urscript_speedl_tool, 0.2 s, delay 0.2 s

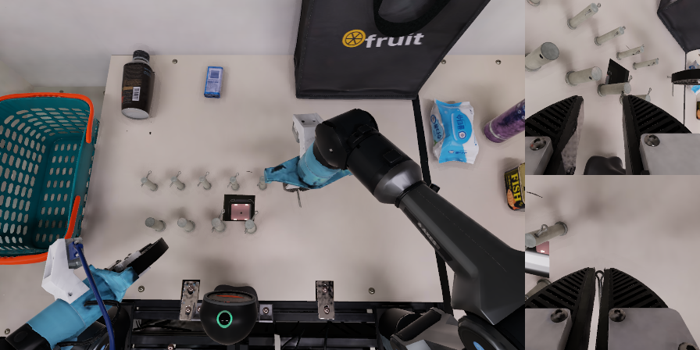R 66 609 161, -16 99 0, 98 16 14, 7. L -198 567 34, 49 60 63, 69 -71 15, 32. Camera 691, -1 96 29, 100 1 0

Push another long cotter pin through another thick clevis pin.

speedl(in_tool([-0.004, -0.130, 0.000, 0.06, 0.06, 0.41]), a=5) # right
rq_move(249) # right
speedl(in_tool([0.000, 0.000, 0.000, 0.00, 0.00, 0.00]), a=5) # left
rq_move(167) # left
